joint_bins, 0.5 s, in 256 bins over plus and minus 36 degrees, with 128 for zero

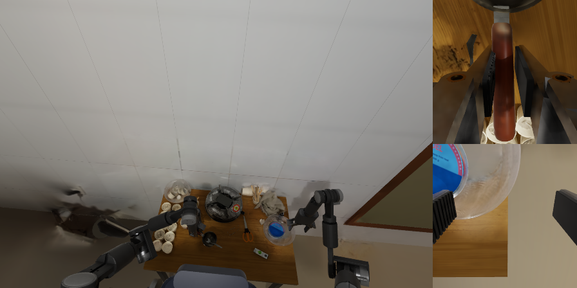R joints -57 62 89 -104 35 136 11, 450 -422 120, -3 0 -100, 1 -100 0, 75. L joints -126 -97 152 -109 -38 125 24, 379 109 124, -1 -4 -100, -96 30 0, 15. Camera -56 -5 1300, 67 4 -74, 9 -100 2

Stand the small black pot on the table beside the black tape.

128 128 128 128 128 128 128 255 140 130 130 132 143 120 138 0
